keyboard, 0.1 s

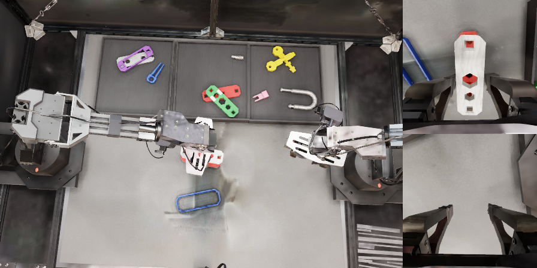R 287 959 163, 0 100 -1, 93 0 -36, 49. L 4 970 175, 1 100 1, 18 -1 98, 38. Camera 1061, 0 97 23, 100 0 0

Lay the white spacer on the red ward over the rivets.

L> f2 x38
